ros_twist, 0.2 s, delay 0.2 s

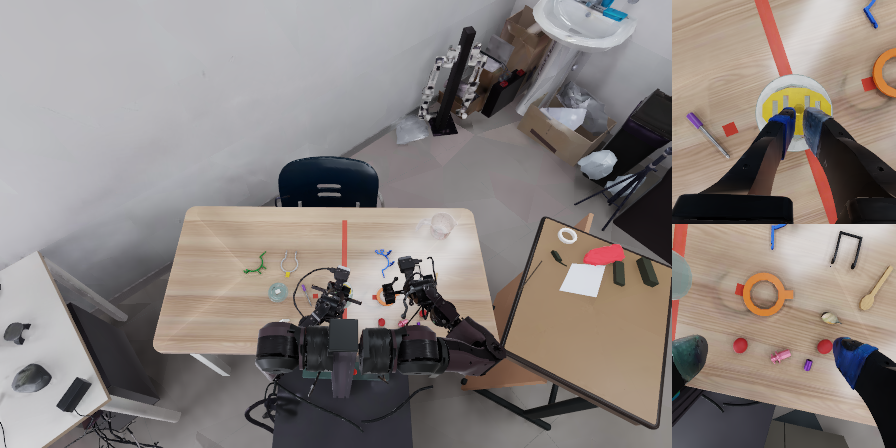R 258 -187 184, 41 10 -91, 24 -97 0, 90. L 279 11 130, 61 -20 -76, -32 -95 -1, 6. Camera -195 22 1337, 51 1 -86, 2 -100 0

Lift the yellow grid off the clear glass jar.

right_twist: {linear: {x: 0.000, y: 0.000, z: 0.000}, angular: {x: 0.00, y: 0.00, z: 0.00}}
right_gripper: {position: 0.090}
left_twist: {linear: {x: 0.067, y: 0.055, z: 0.101}, angular: {x: -0.01, y: -0.02, z: -0.12}}
left_gripper: {position: 0.000}
